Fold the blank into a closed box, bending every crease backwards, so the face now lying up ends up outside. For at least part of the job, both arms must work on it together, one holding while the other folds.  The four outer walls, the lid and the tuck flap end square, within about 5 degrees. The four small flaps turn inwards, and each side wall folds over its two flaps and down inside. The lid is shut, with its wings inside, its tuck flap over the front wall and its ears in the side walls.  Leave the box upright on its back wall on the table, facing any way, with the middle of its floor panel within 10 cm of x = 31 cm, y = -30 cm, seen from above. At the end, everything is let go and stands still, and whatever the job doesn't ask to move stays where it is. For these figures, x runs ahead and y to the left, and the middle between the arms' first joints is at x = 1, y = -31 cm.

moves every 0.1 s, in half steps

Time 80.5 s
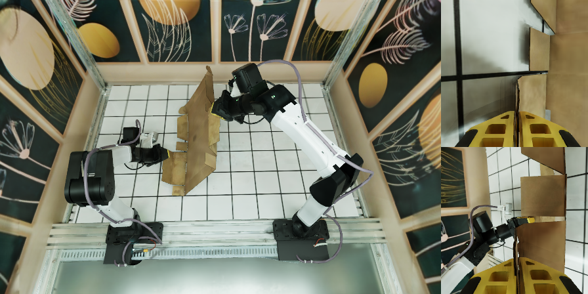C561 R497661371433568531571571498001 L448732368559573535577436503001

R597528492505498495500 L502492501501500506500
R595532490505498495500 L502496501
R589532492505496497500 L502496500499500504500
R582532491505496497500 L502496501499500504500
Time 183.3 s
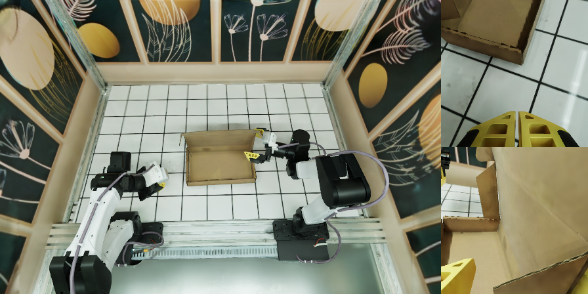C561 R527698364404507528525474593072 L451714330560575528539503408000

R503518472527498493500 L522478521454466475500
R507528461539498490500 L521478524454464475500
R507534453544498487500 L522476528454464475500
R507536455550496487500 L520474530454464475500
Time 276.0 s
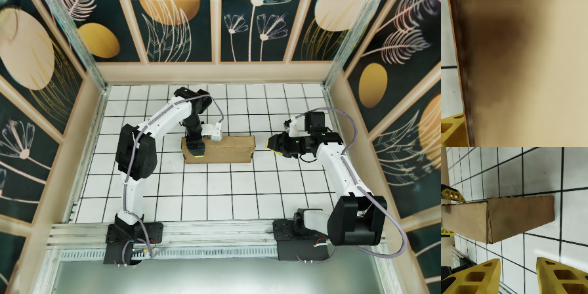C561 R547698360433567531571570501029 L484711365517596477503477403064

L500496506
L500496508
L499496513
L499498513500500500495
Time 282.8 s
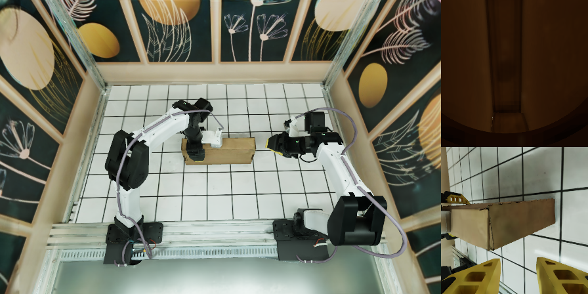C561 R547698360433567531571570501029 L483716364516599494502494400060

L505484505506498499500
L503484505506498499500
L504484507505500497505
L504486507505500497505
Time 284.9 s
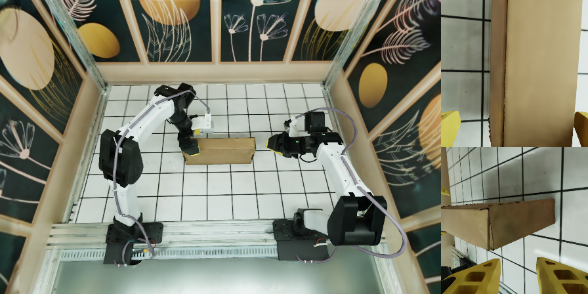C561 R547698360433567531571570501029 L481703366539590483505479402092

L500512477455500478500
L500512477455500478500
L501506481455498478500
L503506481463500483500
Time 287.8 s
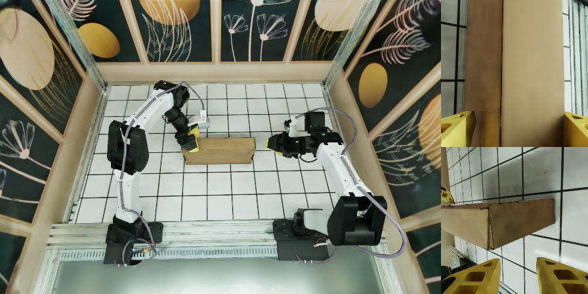C561 R547698360433567531571570501029 L481703365551577462502455411066

L498504507500500502494
L498504507500500502494
L498504507
L497506505
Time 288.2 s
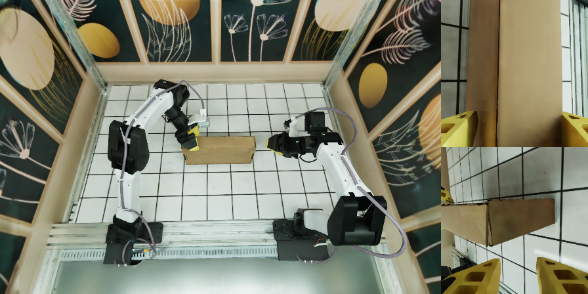C561 R547698360433567531571570501029 L481703365551577462502455411062

L497508503
L497508503
L497508503
L497508503
L497508503
L497508503
L497508503
L499506502
L499506502
L498506500
L498506500
L499506502
L499506502
L497506505500500502495
L497506505500500502495
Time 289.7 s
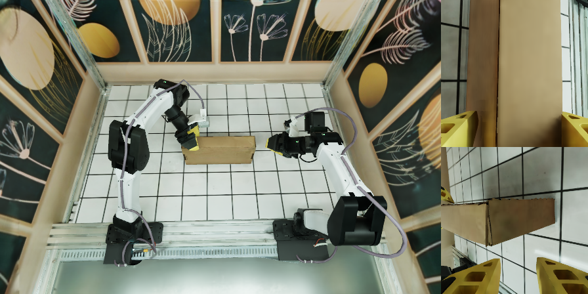C561 R547698360433567531571570501029 L481703365551577462502455411062

L498506507500500500494
L498506507500500502504
L497508505500500502490
L499510502
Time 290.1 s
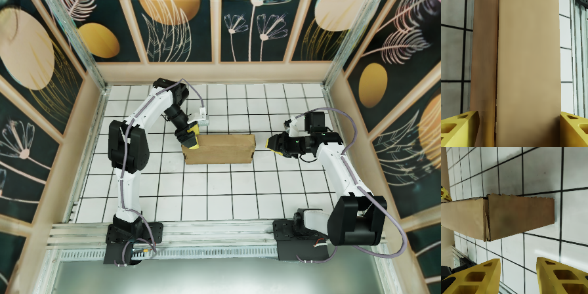C561 R547698360433567531571570501029 L481702367552577463502456410060

L498512499499502502504
L498512499
L498512499
L498512499
L498512499
L498512499
L498512499
L498512499
L498512499
L498512499
L498512499
L498512499
L498512499
L498512499
L498512500
L498512500499502502490
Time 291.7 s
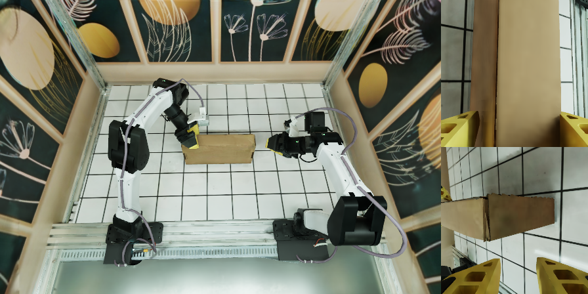C561 R547698360433567531571570501029 L481702367552577463502456410060

L498512500
L498512500
L498512500
L498512500
L498512500
L498512500
L498512499
L498512499
L498512499
L498512499
L498512499
L498512499
L498512499
L498512499
L498512499
L498512499
L500510498499502502507
L499510496
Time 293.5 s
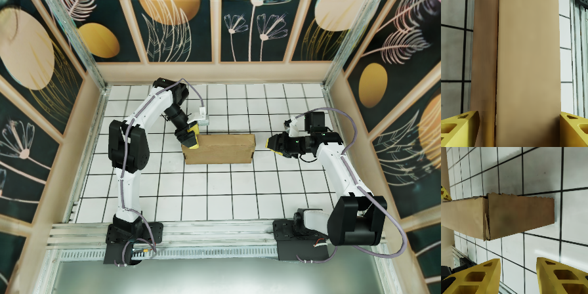C561 R547698360433567531571570501029 L481702367552577463502456410060

L499508496499502502514
L499508496
L500504494499502502496
L502490491501500498490
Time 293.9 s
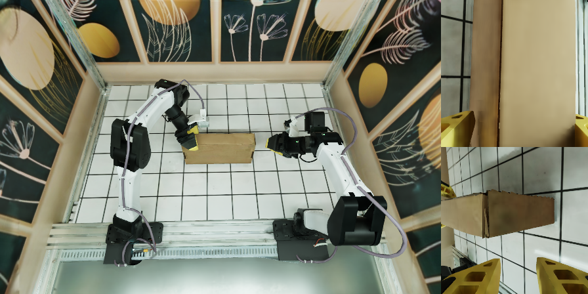C561 R547698360433567531571570501029 L480705367549578461503454411066

L505484488
L505484486
L505484486503500495504
L506484484
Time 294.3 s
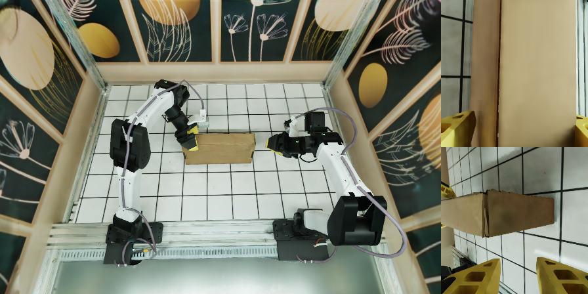C561 R547698360433567531571570501029 L480706366549578461503454411067

L506482484503500497512
L508476490505500495510
L508472492507500494517
L510468489507500494512
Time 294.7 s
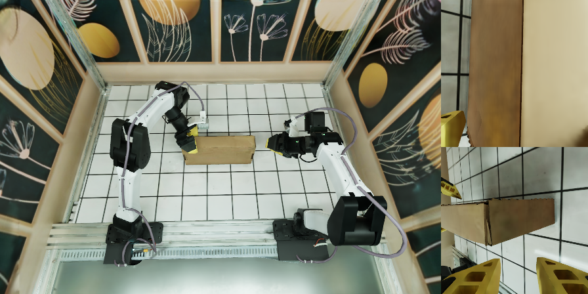C561 R547698360433567531571570501029 L480707366548578460503453412086

L502454491512498491506
L494440493519498487500
L487426497527496485500
L482416503535496483500
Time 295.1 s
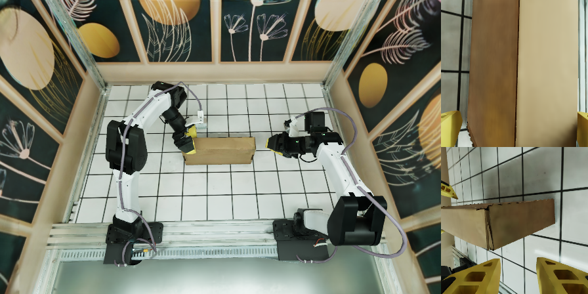C561 R547698360433567531571570501029 L478704365550579465504457410089

L481416505536498480500
L483422504534498481500
L472434503534500479500
L467442500533500477500
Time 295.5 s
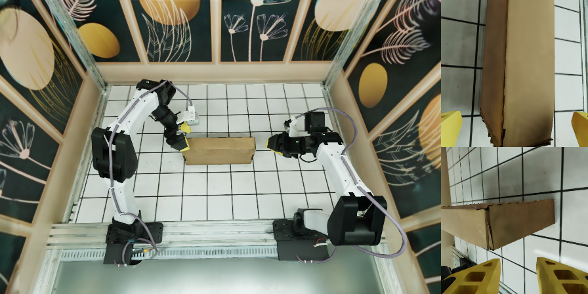C561 R547698360433567531571570501029 L472697366555580477504470405089

L467446498531500477500
L485450500528502478500
L494452500526504479500
L499454496523504478500
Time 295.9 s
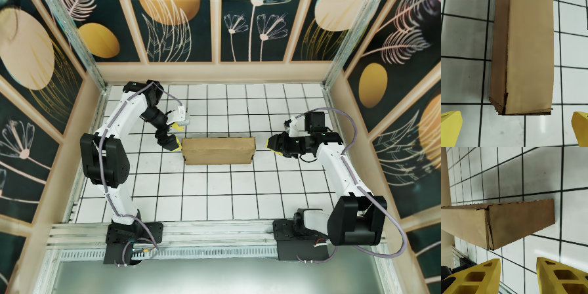C561 R547698360433567531571570501029 L466696367557580484504478403089

L495452497521502478500
L497450497521502478500
L499450496521502478500
L502452493519504479500
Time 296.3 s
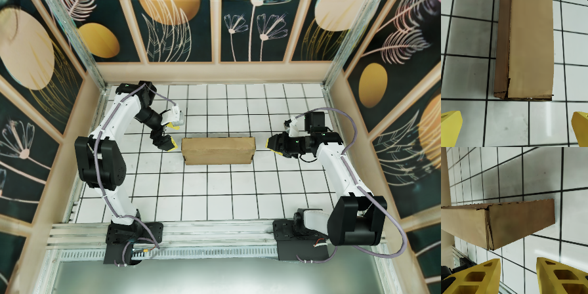C561 R547698360433567531571570501029 L463695367560579488504482402089

L501452496520502480500
L505452495520502480500
L509454494516502481500
L513456493514504484500
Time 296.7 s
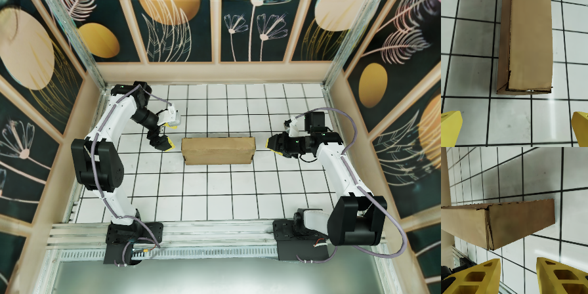C561 R547698360433567531571570501029 L461694367562578491504485401089

L517458494513504484500
L517458494513502484500
L517458494511502485500
L517458494511502485500
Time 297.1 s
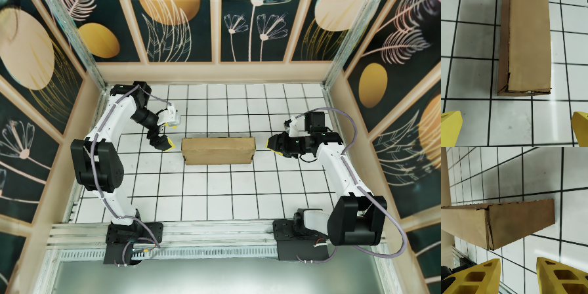C561 R547698360433567531571570501029 L461692367563577491503487401089

L515464494511502487500
L511474495508500490500
L506488499503500495500
hold
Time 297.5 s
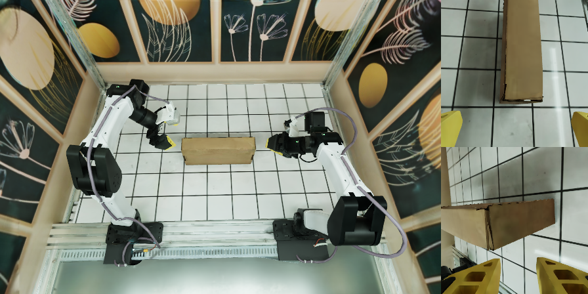C561 R547698360433567531571570501029 L463688366567574495502491400089

L500506502
L500508502
L500508502
L500508502
L500506502
L498506500
L498506500
L498506500
L500506500
L498506500
L498506500
L498506500
hold
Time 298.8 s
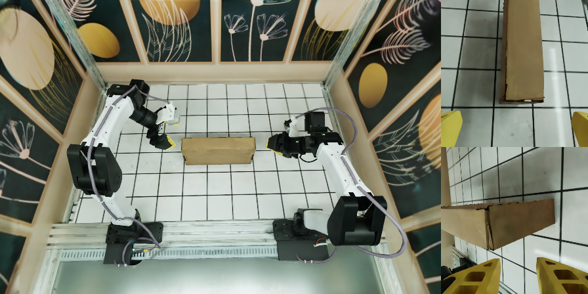C561 R547698360433567531571570501029 L463688367567574494502491400089

hold
hold
hold
hold
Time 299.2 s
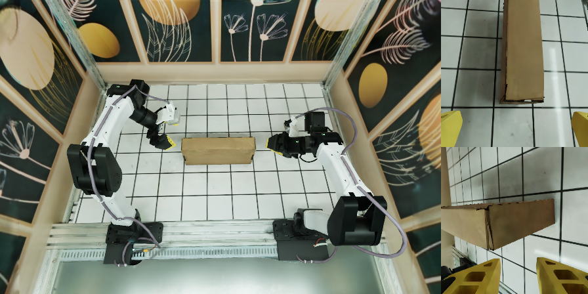C561 R547698360433567531571570501029 L463688367567574494502491400089

hold
hold
hold
hold
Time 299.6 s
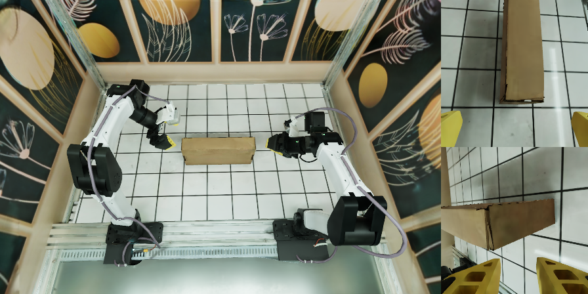C561 R547698360433567531571570501029 L463688367567574494502491400089

done
